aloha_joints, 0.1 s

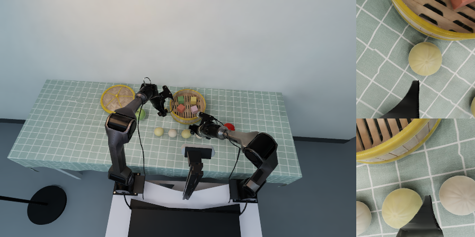R joints 46 103 -55 -22 31 80, 281 -64 53, 34 9 -94, -23 -96 -17, 62. L joints -16 110 -82 -11 55 48, 394 157 95, 13 -19 -97, -85 -52 -1, 75. Camera -168 43 1024, 48 2 -88, 6 -100 1
[-0.283, 1.922, -1.426, -0.184, 0.957, 0.843, 0.76, 0.795, 1.801, -0.954, -0.387, 0.547, 1.389, 0.63]

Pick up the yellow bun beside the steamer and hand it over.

[-0.281, 2.044, -1.623, -0.130, 1.087, 0.823, 0.77, 0.770, 1.735, -0.858, -0.382, 0.400, 1.272, 0.64]
